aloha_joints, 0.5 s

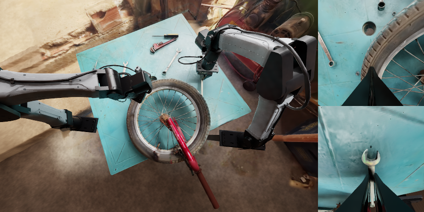R joints 31 126 96 -71 -4 32, 314 -227 27, -19 -4 -98, -1 -100 4, 12. L joints -69 103 75 -48 -15 -42, 181 92 85, 33 -11 -94, -41 -91 -3, 0. Camera -11 -45 632, 23 7 -97, 10 -99 -5
[-1.196, 1.803, 1.305, -0.833, -0.267, -0.734, 0.00, 0.539, 2.207, 1.682, -1.235, -0.069, 0.551, 0.12]

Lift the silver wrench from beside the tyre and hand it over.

[-1.198, 1.813, 1.296, -0.822, -0.241, -0.733, 0.00, 0.376, 2.042, 1.684, -1.326, -0.071, 0.402, 0.00]
